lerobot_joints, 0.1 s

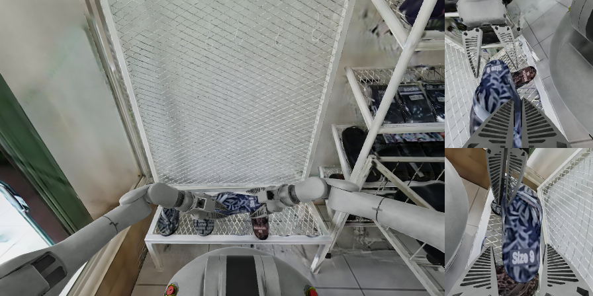R joints -35 -50 -61 -90 -5 -2 31, 447 -57 175, 43 58 -69, 82 7 57, 100. L joints 52 40 34 -84 19 -15 -48, 402 56 169, 32 -66 -68, -81 17 -56, 12. Base. Camera -127 24 814, 86 5 -51, 4 -100 -4
{"right_j1.pos": -34.8, "right_j2.pos": -50.1, "right_j3.pos": -61.4, "right_j4.pos": -89.8, "right_j5.pos": -4.8, "right_j6.pos": -1.7, "right_j7.pos": 31.4, "right_grip.pos": 84, "left_j1.pos": 52.1, "left_j2.pos": 40.3, "left_j3.pos": 33.8, "left_j4.pos": -84.5, "left_j5.pos": 19.1, "left_j6.pos": -14.8, "left_j7.pos": -48.3, "left_grip.pos": 10, "forward.pos": 0.0, "left.pos": 0.0, "turn_left.pos": 0.0}

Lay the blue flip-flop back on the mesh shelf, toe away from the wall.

{"right_j1.pos": -34.9, "right_j2.pos": -51.4, "right_j3.pos": -61.3, "right_j4.pos": -91.1, "right_j5.pos": -4.3, "right_j6.pos": -1.6, "right_j7.pos": 31.6, "right_grip.pos": 85, "left_j1.pos": 52.1, "left_j2.pos": 40.3, "left_j3.pos": 33.8, "left_j4.pos": -84.5, "left_j5.pos": 19.1, "left_j6.pos": -14.8, "left_j7.pos": -48.3, "left_grip.pos": 0, "forward.pos": 0.0, "left.pos": -0.1, "turn_left.pos": 0.0}
